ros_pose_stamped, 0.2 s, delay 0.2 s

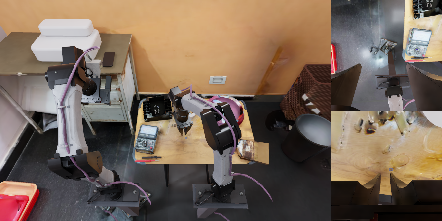R 286 -77 36, 3 3 -100, 29 -96 -2, 18. L 273 269 312, 48 -1 -88, -3 -100 -1, 87. Camera -178 -24 905, 57 4 -82, 2 -100 -3
right_pose: {position: {x: 0.2856, y: -0.0772, z: 0.0358}, orientation: {x: -0.989, y: -0.146, z: -0.018, w: 0.011}}
right_gripper: {position: 0.0179}
left_pose: {position: {x: 0.2733, y: 0.2690, z: 0.3119}, orientation: {x: 0.968, y: -0.015, z: 0.249, w: 0.001}}
left_gripper: {position: 0.0870}

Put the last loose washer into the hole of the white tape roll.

right_pose: {position: {x: 0.2791, y: -0.0877, z: 0.0314}, orientation: {x: -0.989, y: -0.151, z: -0.006, w: 0.003}}
right_gripper: {position: 0.0171}
left_pose: {position: {x: 0.2735, y: 0.2689, z: 0.3121}, orientation: {x: 0.968, y: -0.015, z: 0.250, w: 0.001}}
